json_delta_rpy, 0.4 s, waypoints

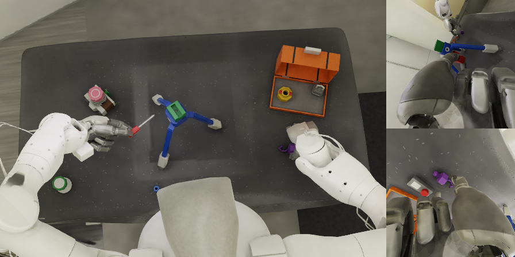R 350 -334 62, -17 -12 -98, -97 21 15, 51, tips -53 -67 198, -50 -127 197, -23 -77 97, -4 -81 91, 15 -88 82. L 414 181 202, -30 -93 -21, 32 11 -94, 15, tips -41 85 194, -40 109 194, -21 75 100, -1 76 94, 18 83 84. Camera 75 26 1538, 24 -2 -97, -10 -100 0

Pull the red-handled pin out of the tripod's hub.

{"right": {"position": {"x": -0.1, "y": 0.0, "z": -0.1}, "rotation": {"roll": -0.1, "pitch": 0.0, "yaw": 0.0}, "grip": 0.56, "thumb": {"thumb_x": 0.1, "thumb_y": -0.3, "thumb_z": 0.0}, "index": {"index_x": 0.2, "index_y": 0.5, "index_z": -0.1}}, "left": {"position": {"x": 42.4, "y": 84.2, "z": 1.3}, "rotation": {"roll": 17.8, "pitch": -16.4, "yaw": 9.2}, "grip": 0.00}}
